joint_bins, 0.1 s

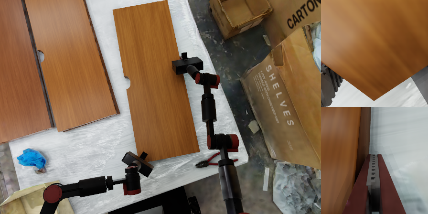R joints 153 -77 -80 -17 13 43 -19, 723 -442 29, 64 2 -77, -6 -100 -8, 0. L joints 15 121 19 -64 -83 72 -51, 249 -85 29, 0 -4 -100, -73 -68 3, 51. Camera 326 -212 1191, 14 -4 -99, -28 -96 0

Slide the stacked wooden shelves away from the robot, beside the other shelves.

130 129 129 132 130 127 123 0 128 130 128 131 127 129 127 176
